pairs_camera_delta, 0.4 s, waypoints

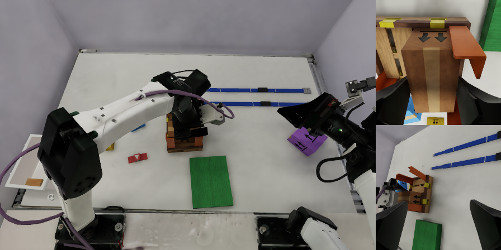R 297 -34 565, -46 -62 64, 74 14 66, 91. L -12 14 678, 25 39 89, 7 91 -42, 60. Camera 706, -1 -45 -89

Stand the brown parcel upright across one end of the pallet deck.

R: grip=+1 | L: position x=+1 y=+10 z=-2 rotation rx=-2.2 ry=+0.9 rz=+0.1 grip=-11
